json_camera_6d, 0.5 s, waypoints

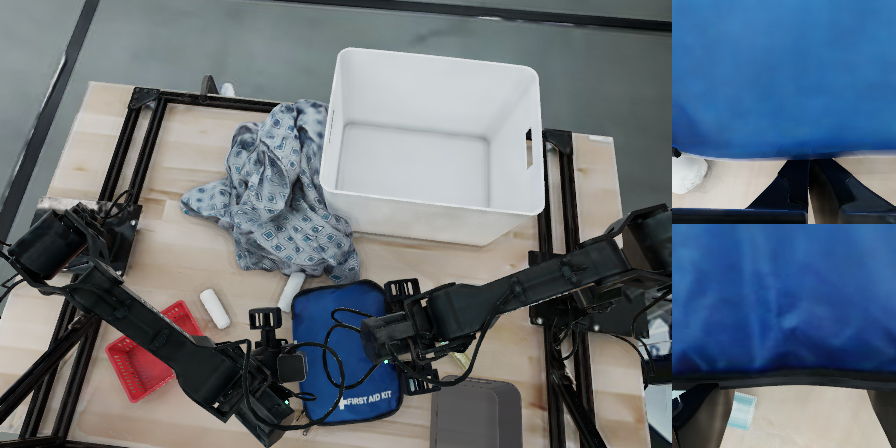R 110 208 801, -18 37 91, -15 -92 35, 64. L -79 229 807, 44 1 90, 10 99 -6, 0. Camera 873, 2 -36 -93
{"right": {"position": [0.110, 0.208, 0.801], "rotation": [-0.973, 0.072, -0.220, -0.147, -0.925, 0.351], "gripper": 0.064}, "left": {"position": [-0.079, 0.229, 0.807], "rotation": [0.895, -0.112, -0.432, 0.095, 0.994, -0.060], "gripper": 0.000}}

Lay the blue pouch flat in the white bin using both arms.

{"right": {"position": [0.104, 0.196, 0.770], "rotation": [-0.962, 0.053, -0.267, -0.148, -0.926, 0.348], "gripper": 0.064}, "left": {"position": [-0.070, 0.215, 0.775], "rotation": [0.883, -0.117, -0.454, 0.110, 0.993, -0.042], "gripper": 0.000}}
